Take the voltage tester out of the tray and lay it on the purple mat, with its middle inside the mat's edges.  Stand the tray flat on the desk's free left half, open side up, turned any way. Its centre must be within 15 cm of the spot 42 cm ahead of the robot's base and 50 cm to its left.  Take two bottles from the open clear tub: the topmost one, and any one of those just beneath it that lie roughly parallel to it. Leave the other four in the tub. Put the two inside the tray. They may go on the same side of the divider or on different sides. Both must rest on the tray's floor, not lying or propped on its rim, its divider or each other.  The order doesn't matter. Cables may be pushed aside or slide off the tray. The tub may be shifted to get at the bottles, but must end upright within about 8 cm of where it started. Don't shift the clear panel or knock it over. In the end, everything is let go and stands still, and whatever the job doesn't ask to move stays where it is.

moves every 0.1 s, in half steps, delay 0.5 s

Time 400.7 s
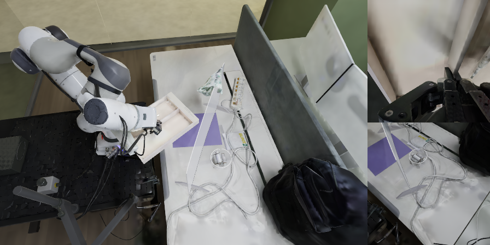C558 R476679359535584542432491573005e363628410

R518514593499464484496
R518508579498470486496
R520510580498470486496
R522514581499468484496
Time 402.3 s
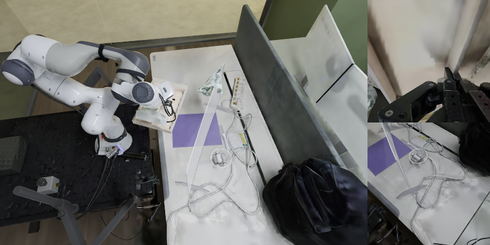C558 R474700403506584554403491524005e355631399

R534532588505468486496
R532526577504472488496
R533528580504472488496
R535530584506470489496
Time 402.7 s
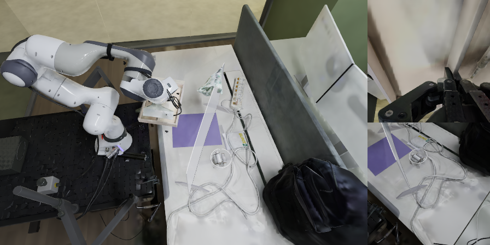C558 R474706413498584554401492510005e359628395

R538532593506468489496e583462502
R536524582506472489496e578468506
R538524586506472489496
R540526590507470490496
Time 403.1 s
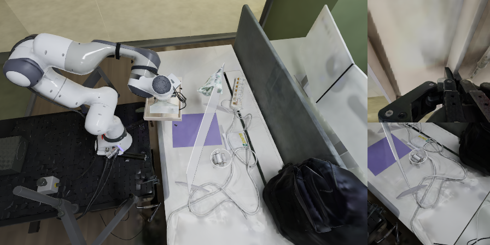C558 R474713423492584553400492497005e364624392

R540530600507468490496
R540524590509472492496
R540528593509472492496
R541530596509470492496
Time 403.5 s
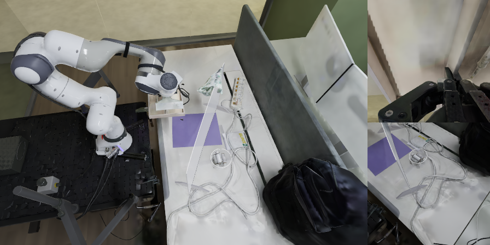C558 R474720433485584551402492484005e373620390

R539536604509468492496
R539528594509474492496
R538530599510474493496
R538532603513472492496
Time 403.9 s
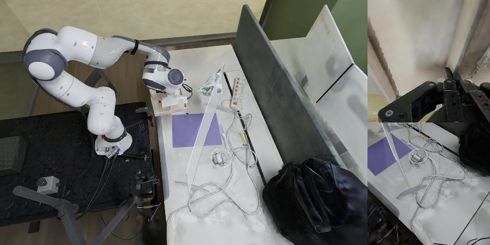C558 R474726442478585549405492471005e383616391

R536538609513470492496
R534530598512474494496
R534534601512474494496
R536538602510472493496
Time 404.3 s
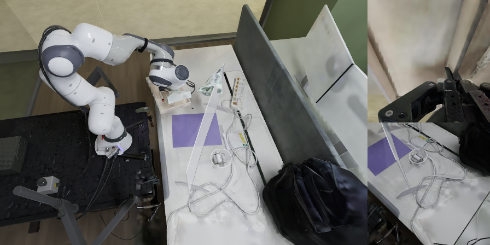C558 R475733451472585545409492459005e396614393

R535544606510470493496
R532536594508474493496
R531540596509474494496
R533542600509472494496
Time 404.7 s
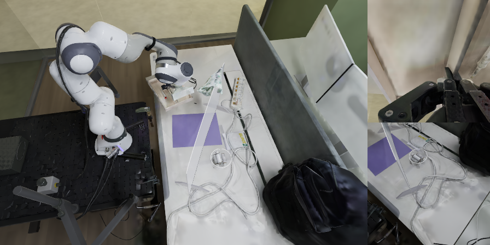C558 R476739461466584542415492448005e409614396

R534546605509470494496
R531538596509476494496
R531542598511476496496
R530546600511476496496
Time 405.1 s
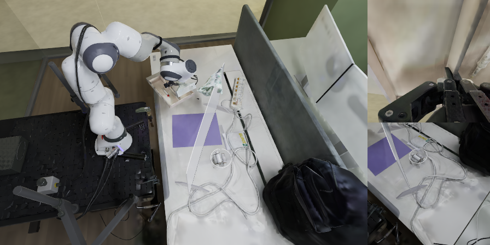C558 R477746472462584539421492439005e421617399

R531550606511476496496
R530542597511480496496
R528546599511480496496
R530548600511480496496
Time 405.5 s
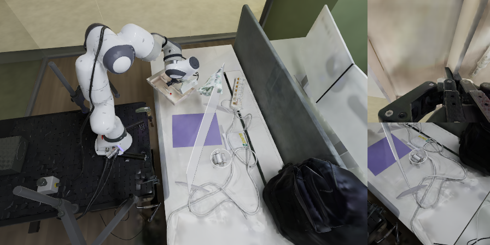C558 R478753481457584533429492430005e433621404

R531552606510480497496
R528544596510484497496
R530548597510486497496
R530552597507486498496
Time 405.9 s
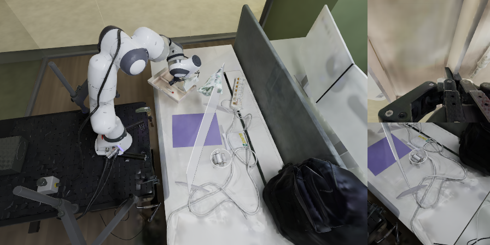C558 R479761490454584529437492422005e444628409

R532558601507484498496
R529548592507488498496
R526550592508486499496
R525548586507486500496
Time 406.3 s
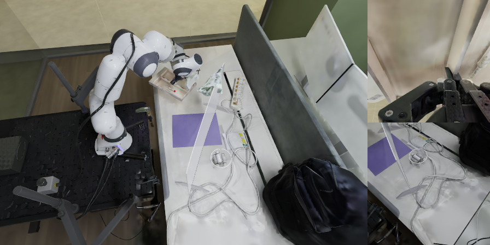C558 R479769499451584525446493416005e452636415

R526546582506486499496
R523534572506490499496
R520532560504492501496
R518528549506496502496
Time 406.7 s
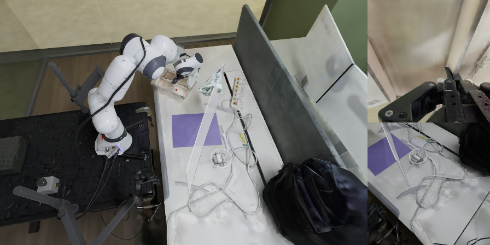C558 R480778509450584522452494412005e458645421

R519524542506496502496
R518520533506498499496
R516516529
R514512528
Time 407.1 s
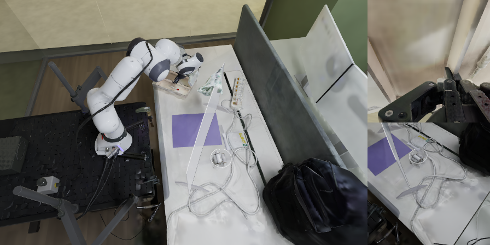C558 R481785516449584519458495409005e462655427

R514510528506500499496
R515512526506500499496
R515512526506500499496
R514506525507500498496
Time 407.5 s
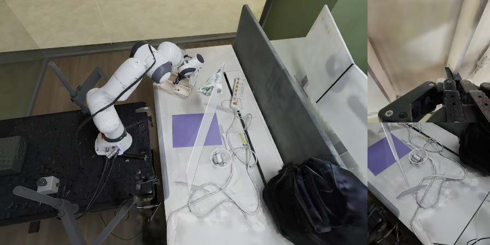C558 R482791518448584518459494409005e463660430

R514502525507500498496
R512502524507500498496
R512502524507500498496
R512502524507500498496
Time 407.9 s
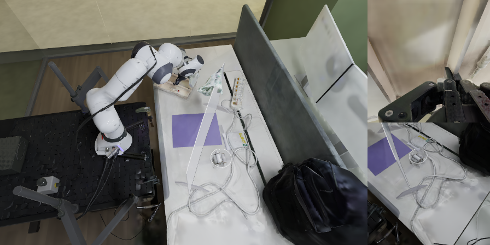C558 R482793519448584517459494409005e464662431

R512502524507500498496
R510502523507498498496
R508502519506498499496
R506500512
R502500507
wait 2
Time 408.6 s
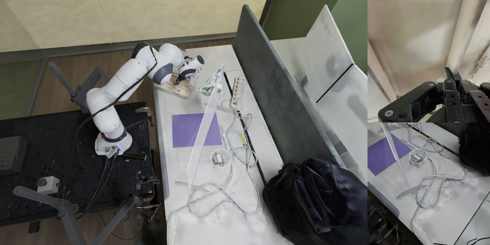C558 R483794520448584518459495409005e464663431

hold
hold
R498498499502500501520
R498498499502500501520
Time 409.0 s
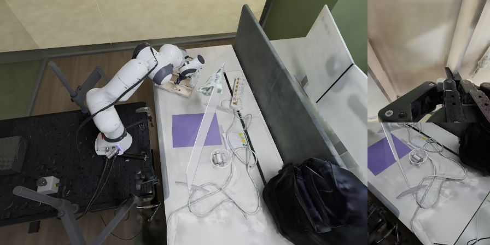C558 R484794522449584519460496408005e464665432

R498498499502502501518
R498496499500502500509
R505478496
R510462493
R517438490
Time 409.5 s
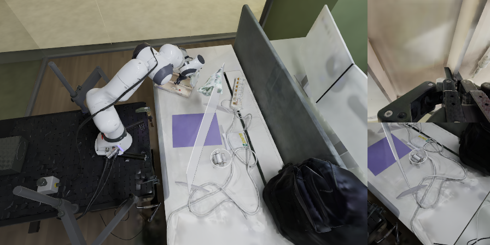C558 R484794522449584519460497408011e464665432

R519416484
R514416478497500498500
R505426474494500495500
R491446466489498484518
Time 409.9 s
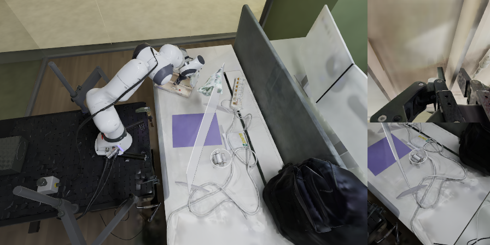C558 R484794522448583520460497408025e464665432

R478462456482498474518
R471474446476498462515
R467478440473498452505
R464478441474498448500
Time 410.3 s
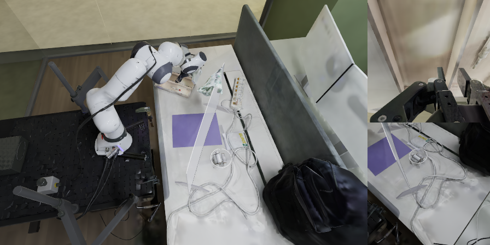C558 R488786523450584521460500408025e463661430

R467478440477498450500
R473478442480500457500
R479480444482500464500
R484482448485502466500
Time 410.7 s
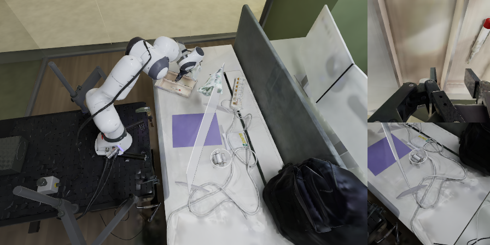C558 R488782521459590517461500408043e458654430

R488484453487502468500
R487486460489502474500
R484486465490502477500
R486484469491502478500
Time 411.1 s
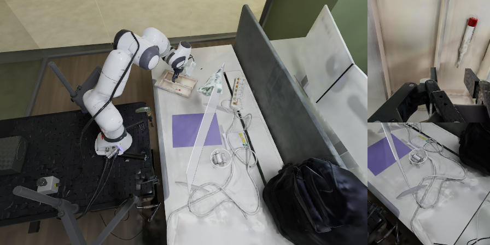C558 R484782518479597508464500407042e448645433

R489484472493502482500
R491484476496502489500
R491484478498502493500
R496486479498504493500
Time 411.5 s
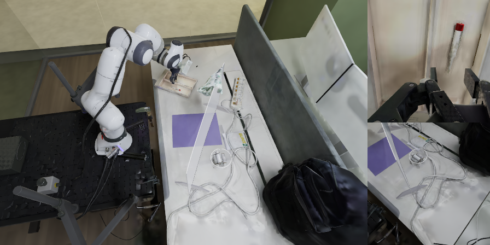C558 R483782514492600503465500406042e442641434

R496486482498504493500
R495488484498502493500
R492488487
R493490490
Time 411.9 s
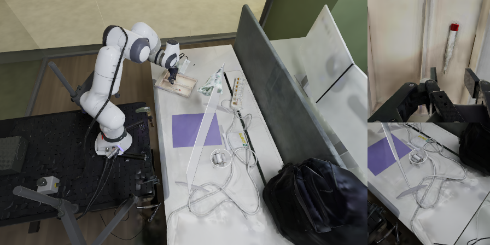C558 R481781513497600501466500406042e439640435

R495494494
hold
hold
R503504502
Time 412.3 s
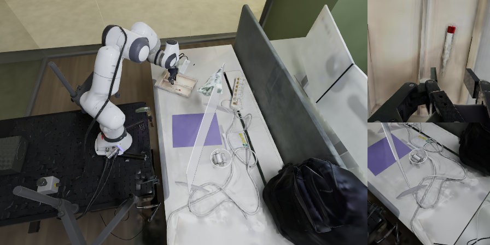C558 R482781511499600500465500406042e438639434

R503504502
R502504504
R502504504
R502504504
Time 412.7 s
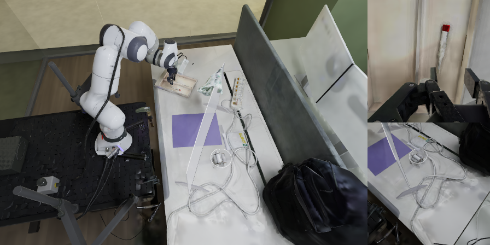C558 R481779510500600500464500407042e437637433

R502504504
R502504504
R502504504
R502504504
R502504504
R502504504
R502502504
R502502504
R502500504
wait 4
R506510495499506502489
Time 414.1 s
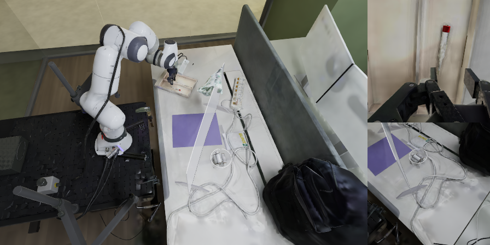C558 R481780510501600500464500407042e437637433

R515522494499510502489
R522542491500516503492
R524554491500518503500
R522558494502518501500
